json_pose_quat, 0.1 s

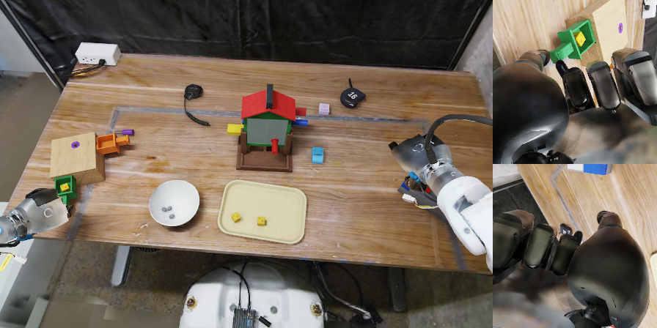R 438 -325 239, 28 -22 -93, -96 -15 -26, 36, tips 3 -135 244, 3 -180 245, 13 -139 144, 30 -147 140, 45 -146 122. L 360 527 83, 43 44 -79, 74 -67 3, 11, tips -35 148 234, -37 168 234, -17 145 149, 0 151 138, 18 158 128. Camera 38 19 900, 52 2 -86, 4 -100 0
{"right": {"position": [0.438, -0.325, 0.239], "rotation": [0.012, -0.735, 0.653, -0.182], "gripper": 0.036, "thumb": [0.003, -0.135, 0.244], "index": [0.003, -0.180, 0.245], "middle": [0.013, -0.139, 0.144], "ring": [0.030, -0.147, 0.140], "little": [0.045, -0.146, 0.122]}, "left": {"position": [0.360, 0.527, 0.083], "rotation": [0.117, -0.861, -0.389, -0.304], "gripper": 0.011, "thumb": [-0.035, 0.148, 0.234], "index": [-0.037, 0.168, 0.234], "middle": [-0.017, 0.145, 0.149], "ring": [0.000, 0.151, 0.138], "little": [0.018, 0.158, 0.128]}}

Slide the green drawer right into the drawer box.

{"right": {"rotation": [0.013, -0.735, 0.653, -0.182], "index": [0.003, -0.180, 0.244]}, "left": {"position": [0.351, 0.520, 0.061], "rotation": [0.129, -0.871, -0.350, -0.319], "gripper": 0.010}}
